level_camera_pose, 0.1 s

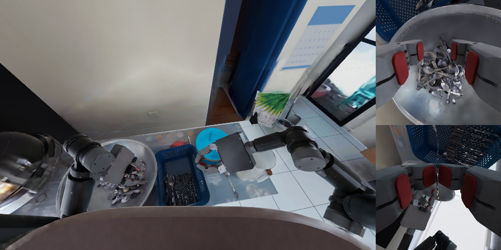R 48 626 263, -69 72 8, 32 41 -86, 6. L -286 730 238, 8 99 12, -33 14 -94, 62. Base. Head 0 50. Camera 933, 0 77 63, 100 0 0
R512656316431572508532541414006 L429682310508599512467514406062 B500500500 E500500

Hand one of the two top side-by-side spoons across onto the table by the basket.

R512656316432572509533542415006 L428683309508599512468514406061
